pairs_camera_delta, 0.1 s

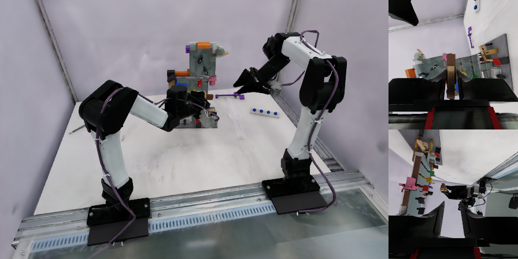R 176 -159 923, -62 59 52, 16 74 -65, 40. L 33 -134 975, 70 -33 64, -20 77 61, 26. Camera 727, 0 -77 -63

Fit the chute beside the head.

R: position x=+0 y=+0 z=+0 grip=-1 | L: position x=+29 y=-18 z=-25 rotation rx=+6.8 ry=+2.7 rz=-1.1 grip=-26
